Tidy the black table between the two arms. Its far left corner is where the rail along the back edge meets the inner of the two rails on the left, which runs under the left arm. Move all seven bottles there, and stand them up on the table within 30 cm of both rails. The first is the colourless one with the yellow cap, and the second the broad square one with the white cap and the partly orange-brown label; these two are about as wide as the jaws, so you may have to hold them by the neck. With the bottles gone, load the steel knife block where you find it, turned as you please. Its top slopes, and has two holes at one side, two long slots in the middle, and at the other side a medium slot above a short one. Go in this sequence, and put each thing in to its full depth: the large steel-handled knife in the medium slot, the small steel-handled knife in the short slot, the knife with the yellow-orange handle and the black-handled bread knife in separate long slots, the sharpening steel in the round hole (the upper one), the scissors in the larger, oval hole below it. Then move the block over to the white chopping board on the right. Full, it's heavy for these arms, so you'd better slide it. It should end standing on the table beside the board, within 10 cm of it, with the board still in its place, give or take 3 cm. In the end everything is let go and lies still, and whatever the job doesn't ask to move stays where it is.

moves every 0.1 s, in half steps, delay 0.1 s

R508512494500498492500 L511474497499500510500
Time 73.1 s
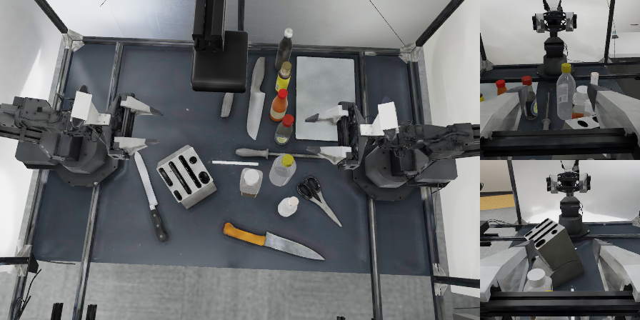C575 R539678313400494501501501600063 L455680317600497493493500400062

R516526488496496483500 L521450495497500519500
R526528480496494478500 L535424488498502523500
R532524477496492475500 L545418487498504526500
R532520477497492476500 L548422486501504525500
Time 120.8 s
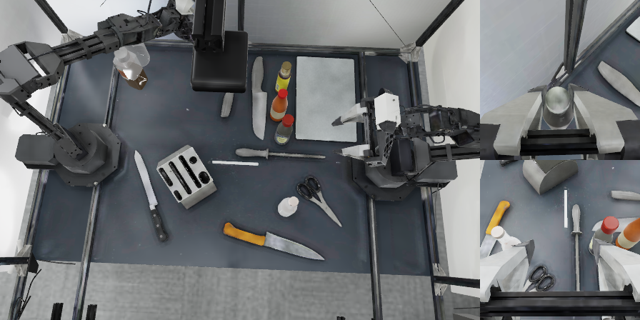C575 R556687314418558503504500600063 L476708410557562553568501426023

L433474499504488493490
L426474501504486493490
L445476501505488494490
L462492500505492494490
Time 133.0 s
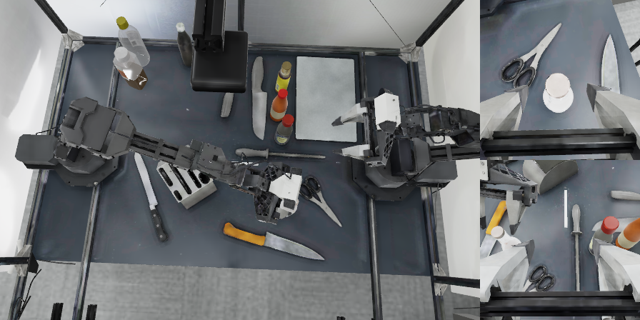C575 R556687314418558503504500600063 L535720280567572482475500403061

L514520497
L514520497
L514522497
L508516497
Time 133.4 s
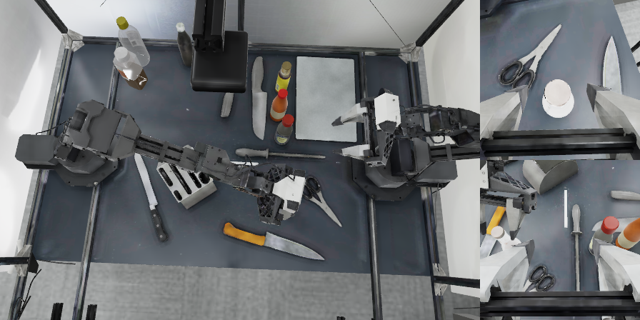C575 R556687314418558503504500600063 L537722280567572482475500403061

L504512498
L503510500
L501510501
L500508500500502503460
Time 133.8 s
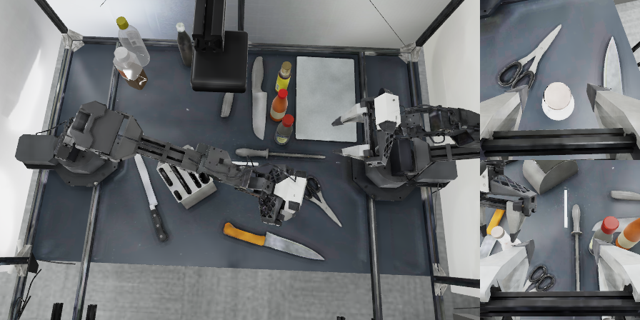C575 R556687314418558503504500600063 L538723279567572482475500403061

L503508500501502501460
L501508501501502501460
L500506503500500500471
L500504503500500500475
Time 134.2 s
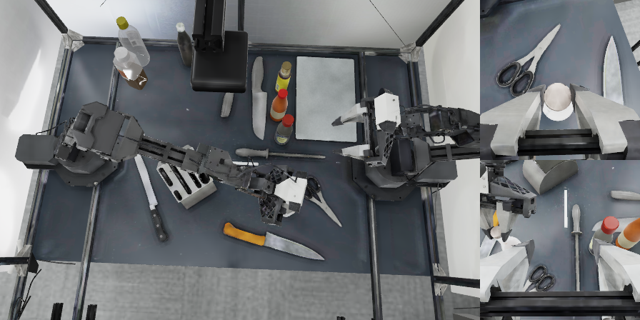C575 R556687314418558503504500600063 L538724279567572482474500403026

L500504503500500500475
L499504501501500501475
hold
L499504501
L499506501
L499504501
L499504501
hold
L499478501
L500452500
L491426516497494500490
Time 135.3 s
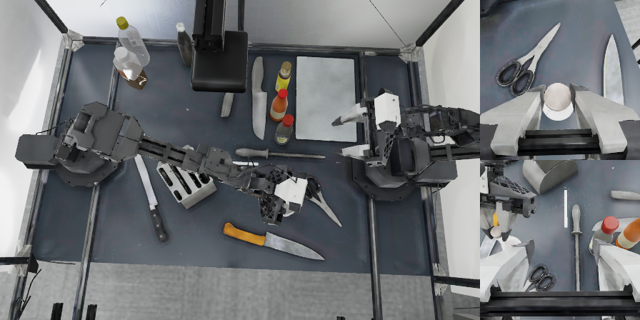C575 R556687314418558503504500600063 L537724279566573482474500404025

L483400528496488496490
L470406551497482492490
L461418570498476487490
L451446580498474490490
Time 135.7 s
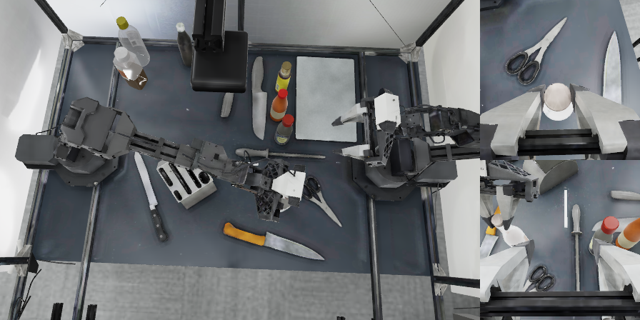C575 R556687314418558503504500600063 L533717283564575487480500402025

L466460558500482492490
L466460555500484492490
L459462560498482490490
L451464572498478490490
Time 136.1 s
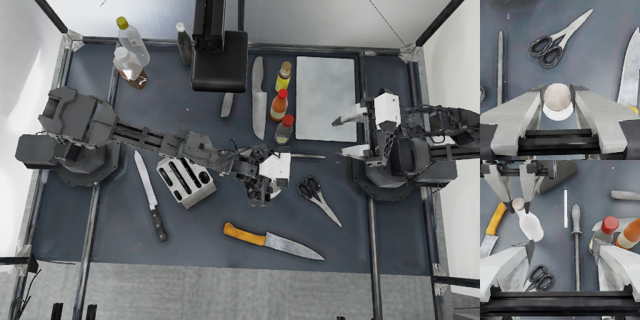C575 R556687314418558503504500600063 L526716293566575495492500400025

L466466558500482492490
L466468558500484492490
L459470560498482493490
L451472572498480493490
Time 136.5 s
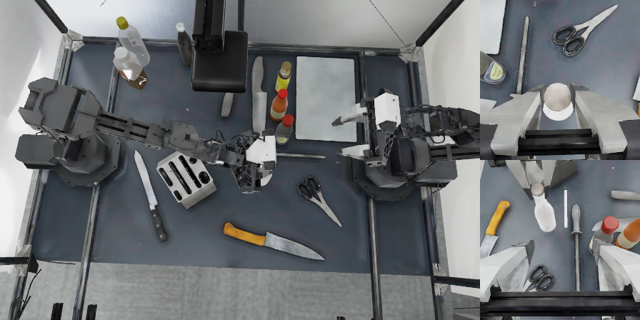C575 R556687314418558503504500600063 L519715303567575503504500400025

L464472557501484493490
L464476557501486493490
L457478559500486494490
L451478572498482493490
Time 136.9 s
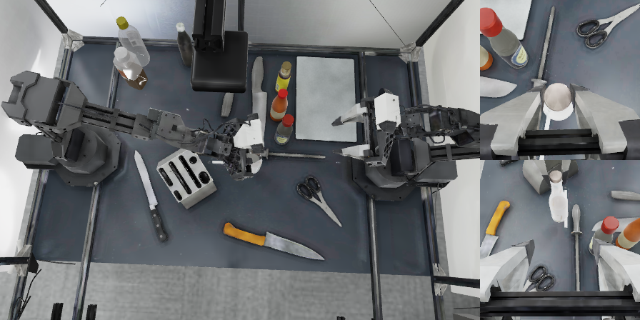C575 R556687314418558503504500600063 L512714313566574510513501401025

L464480557500486494490
L463482556500486494490
L456484557500486494490
L449484567500484494490
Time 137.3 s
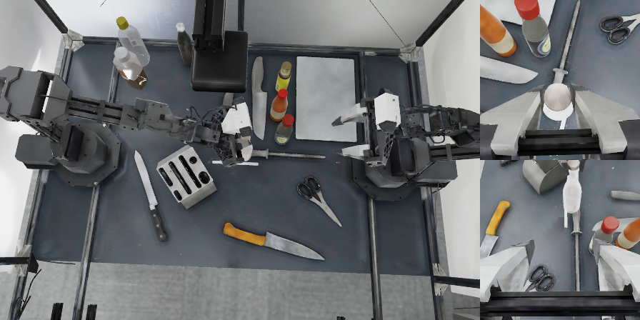C575 R556687314418558503504500600063 L505713322566574515522501402025

L464484557500488494490
L463488556500490494490
L457492559498490496490
L449490570500486497490
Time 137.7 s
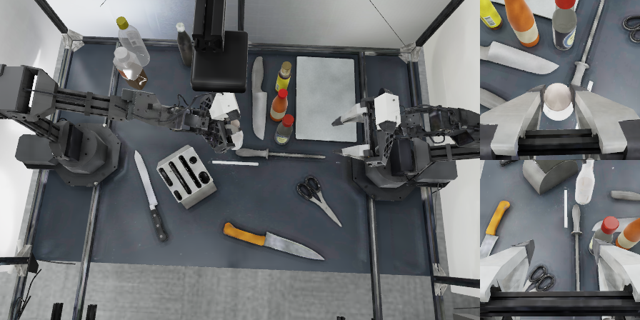C575 R556687314418558503504500600063 L498713332565573520529500404025

L463490553500490497490
L461492551501490496490
L457496556500490497490
L448494569500488497490
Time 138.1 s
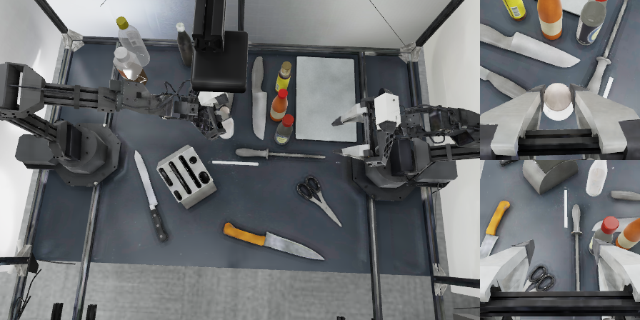C575 R556687314418558503504500600063 L491713341563573524535500406025

L461494554500490497490
L461494551500490497490
L459496554501488496490
L449496567500486494490
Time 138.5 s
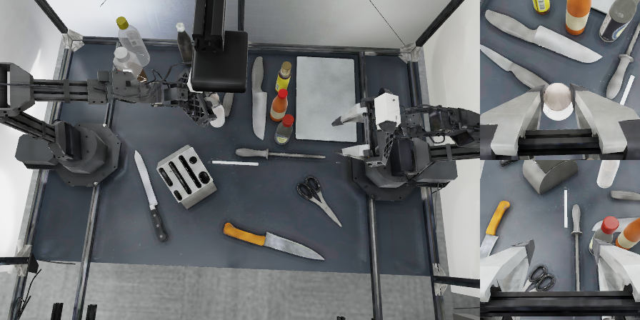C575 R556687314418558503504500600063 L484713351562573528541500409025

L463496553500488497490
L463496553500488497490
L459498554500488497490
L449498567500484497490
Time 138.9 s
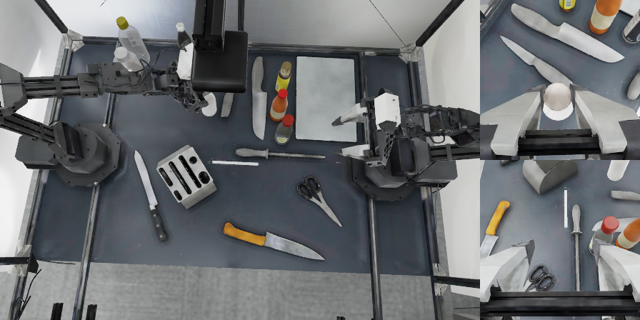C575 R556687314418558503504500600063 L477713360560573532547500412025

L461496554500486497490
L463498550500488497490
L459498554500488497490
L451498569500484497490
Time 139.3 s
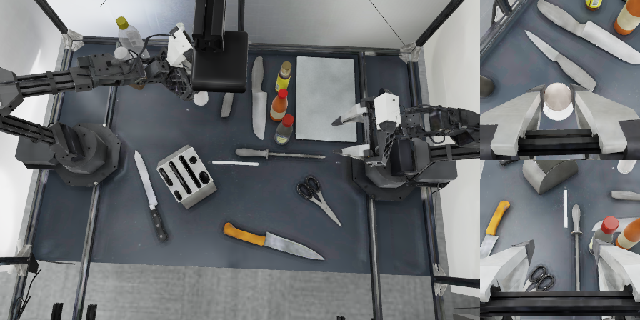C575 R556687314418558503504500600063 L470713370557573537553501416025

L461498554500486497490
L463498550498486496490
L460500553500486497490
L455500562501484496490
